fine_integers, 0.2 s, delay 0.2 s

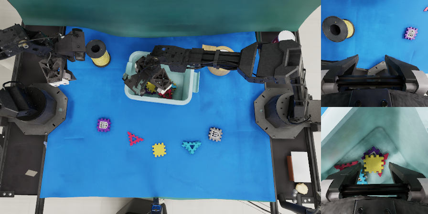R 106 44 39, -14 13 -98, 69 72 0, 60. L 103 297 185, 3 -20 -98, -99 -15 0, 60. Camera -158 20 819, 21 -2 -98, 1 -100 2
10586,4364,3882,-11056,-27509,-1051,6002,10323,29674,18451,22794,-19510,2346,6022

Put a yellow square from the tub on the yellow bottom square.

10458,4134,2768,-11202,-27481,-747,6042,10299,29696,18441,22802,-19510,2337,6060
